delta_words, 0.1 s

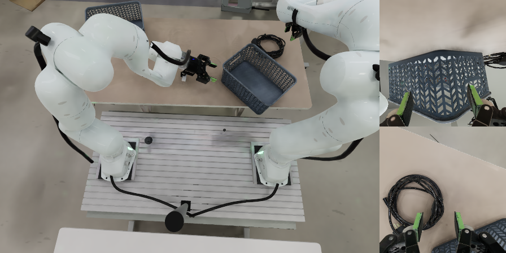R 494 766 767, 22 97 7, 31 0 -95, 48. L 132 860 607, 90 44 -6, 6 0 100, 82. Camera 933, 0 94 35, 100 0 0

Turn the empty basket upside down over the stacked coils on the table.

R right 10 down 7 near 22 tipnear 2 cw 2 tipleft 8 open 34
